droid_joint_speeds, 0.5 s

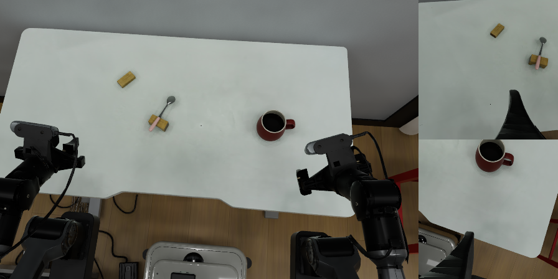R joints 3 46 -38 1 61 -15, 177 -283 343, 42 10 -90, 33 -94 5, 100. L joints -2 37 -27 -1 41 3, 199 302 338, 70 -7 -71, -9 -100 2, 39. Camera -26 -32 1151, 30 1 -95, 7 -100 1

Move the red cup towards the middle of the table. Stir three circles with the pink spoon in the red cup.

[0.12, 1.23, -0.56, -0.06, -0.21, -0.34, 0.00, -0.19, 1.26, -0.01, 0.04, -1.15, 0.01, 0.62]
